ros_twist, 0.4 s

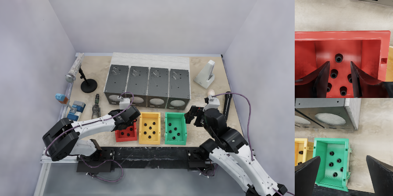R 173 -227 188, 81 19 -56, 5 -96 -26, 86. L 194 144 44, 58 4 -81, 9 -100 1, 35. Camera -143 22 970, 47 -1 -88, 0 -100 1

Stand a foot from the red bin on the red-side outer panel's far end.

right_twist: {linear: {x: 0.000, y: 0.000, z: 0.000}, angular: {x: 0.00, y: 0.00, z: 0.00}}
right_gripper: {position: 0.086}
left_twist: {linear: {x: 0.002, y: 0.000, z: 0.000}, angular: {x: 0.01, y: -0.01, z: 0.00}}
left_gripper: {position: 0.035}
